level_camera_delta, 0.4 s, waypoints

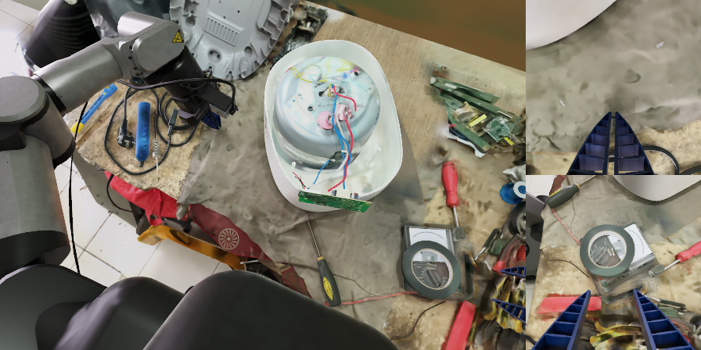R 454 636 -5, -51 82 27, 48 0 88, 54. L -121 736 392, 30 94 -17, -49 0 -87, 5. Camera 769, 0 95 33, 100 0 0

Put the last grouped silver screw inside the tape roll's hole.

R500500500500500500501 L506492368504498500495
